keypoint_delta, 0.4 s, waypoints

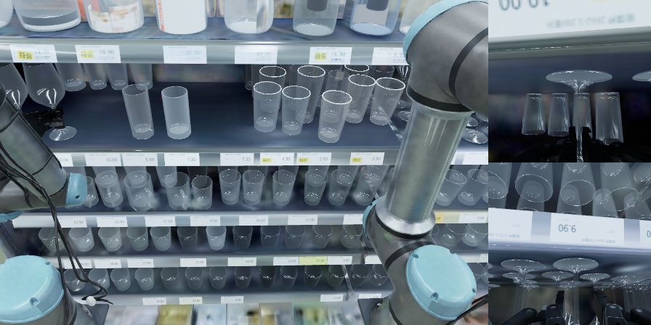R 706 493 775, -16 43 89, -99 0 -17, 37. L -512 487 827, 11 17 98, -99 -1 11, 9. Camera 557, 1 62 78, 100 -2 0

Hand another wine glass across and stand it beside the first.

R494516532504499502495499500 L500500500472502503528503497
